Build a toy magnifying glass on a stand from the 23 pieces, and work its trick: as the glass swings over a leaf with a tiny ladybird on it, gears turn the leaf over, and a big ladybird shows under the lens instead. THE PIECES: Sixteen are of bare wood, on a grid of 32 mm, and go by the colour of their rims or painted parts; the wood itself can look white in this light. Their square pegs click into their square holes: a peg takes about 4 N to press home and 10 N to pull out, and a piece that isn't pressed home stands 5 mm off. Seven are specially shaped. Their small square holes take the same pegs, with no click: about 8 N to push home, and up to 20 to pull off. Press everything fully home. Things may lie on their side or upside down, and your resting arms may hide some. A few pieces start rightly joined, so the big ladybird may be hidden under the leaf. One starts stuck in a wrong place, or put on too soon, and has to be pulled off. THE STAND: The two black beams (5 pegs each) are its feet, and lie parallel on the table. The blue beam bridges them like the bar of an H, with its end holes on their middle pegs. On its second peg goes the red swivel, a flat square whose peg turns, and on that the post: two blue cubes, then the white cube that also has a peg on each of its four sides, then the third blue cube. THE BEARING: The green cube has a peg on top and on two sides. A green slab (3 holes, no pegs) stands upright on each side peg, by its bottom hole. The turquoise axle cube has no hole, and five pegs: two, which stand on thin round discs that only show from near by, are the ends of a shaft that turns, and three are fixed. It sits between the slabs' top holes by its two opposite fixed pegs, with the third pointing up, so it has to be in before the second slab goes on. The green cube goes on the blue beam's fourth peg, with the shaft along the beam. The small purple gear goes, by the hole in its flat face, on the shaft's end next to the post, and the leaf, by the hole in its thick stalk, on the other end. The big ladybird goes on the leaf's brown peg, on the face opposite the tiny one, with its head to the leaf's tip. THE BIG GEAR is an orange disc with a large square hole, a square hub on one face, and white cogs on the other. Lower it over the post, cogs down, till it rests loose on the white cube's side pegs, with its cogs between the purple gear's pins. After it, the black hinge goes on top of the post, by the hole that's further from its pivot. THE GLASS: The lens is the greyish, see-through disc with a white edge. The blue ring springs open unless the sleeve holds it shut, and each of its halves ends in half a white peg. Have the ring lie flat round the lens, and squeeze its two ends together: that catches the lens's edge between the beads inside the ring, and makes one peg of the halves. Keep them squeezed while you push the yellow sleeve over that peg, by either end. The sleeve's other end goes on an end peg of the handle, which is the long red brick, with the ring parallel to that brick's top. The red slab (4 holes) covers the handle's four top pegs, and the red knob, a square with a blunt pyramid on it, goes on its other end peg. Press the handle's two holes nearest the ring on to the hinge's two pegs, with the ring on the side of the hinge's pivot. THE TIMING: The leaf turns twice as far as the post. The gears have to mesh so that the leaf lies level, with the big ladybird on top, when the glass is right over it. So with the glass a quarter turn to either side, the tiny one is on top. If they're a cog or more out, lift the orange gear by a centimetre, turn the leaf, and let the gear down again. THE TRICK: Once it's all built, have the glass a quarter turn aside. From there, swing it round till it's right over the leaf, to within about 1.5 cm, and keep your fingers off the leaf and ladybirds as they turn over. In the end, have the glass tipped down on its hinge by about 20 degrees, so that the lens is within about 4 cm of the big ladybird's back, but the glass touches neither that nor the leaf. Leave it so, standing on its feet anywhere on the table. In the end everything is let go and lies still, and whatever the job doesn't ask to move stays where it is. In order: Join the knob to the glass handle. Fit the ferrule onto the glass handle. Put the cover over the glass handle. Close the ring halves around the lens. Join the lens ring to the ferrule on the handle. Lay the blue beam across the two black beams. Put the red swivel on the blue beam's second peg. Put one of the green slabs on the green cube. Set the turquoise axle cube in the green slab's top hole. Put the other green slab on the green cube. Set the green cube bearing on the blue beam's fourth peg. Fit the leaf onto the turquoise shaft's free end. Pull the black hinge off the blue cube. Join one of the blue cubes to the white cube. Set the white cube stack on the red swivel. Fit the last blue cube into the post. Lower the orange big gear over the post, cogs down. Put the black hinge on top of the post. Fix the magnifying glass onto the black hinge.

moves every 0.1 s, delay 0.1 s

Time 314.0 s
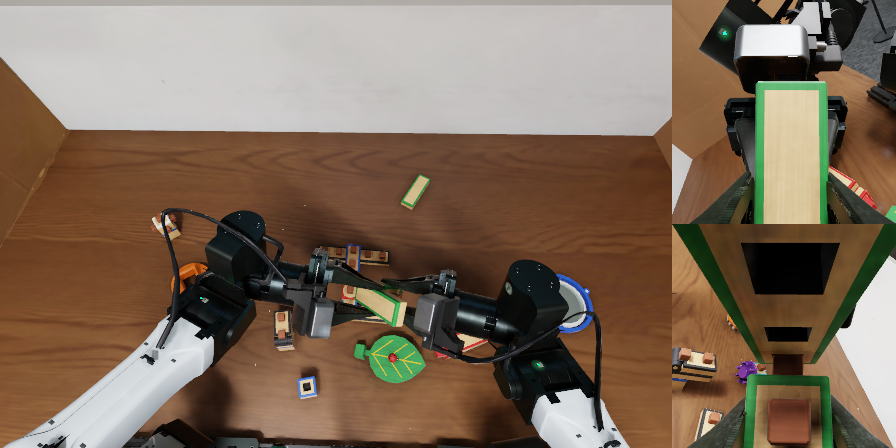C561 R515631291406514530518446582031 L514620284598509481480555419031

R500496499503499500490
R500497499503499500490
R500496499503499500490
R500496500503499500490
R500496500503499500490 L502501501499498501490
R500496500503499500490 L505501501498497501490
R497490495506497501490 L507507502496497502490
R494484491508494502490 L509512503495497503490
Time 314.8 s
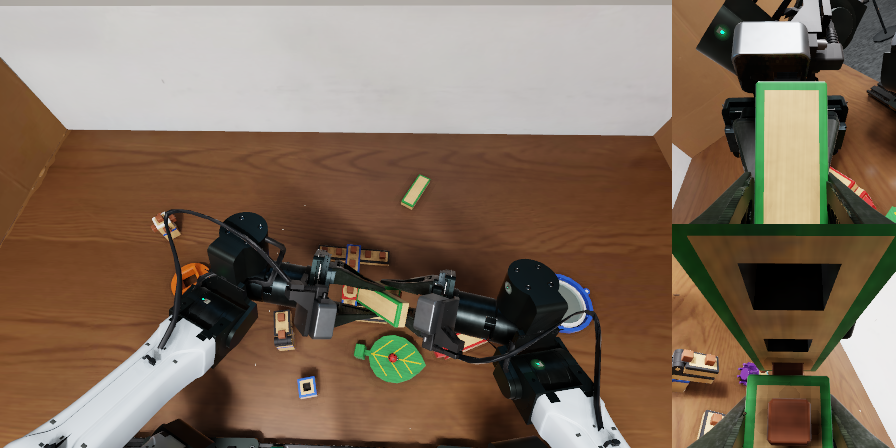C561 R515631291406514530518446583031 L515621284598509482480554418031

R491479487510491503490 L509516503494497504490
R489473483512488504490 L508520503493497505490
R488469480514486505490 L508523503492497506490
R486465476515484506490 L509527503491496507490
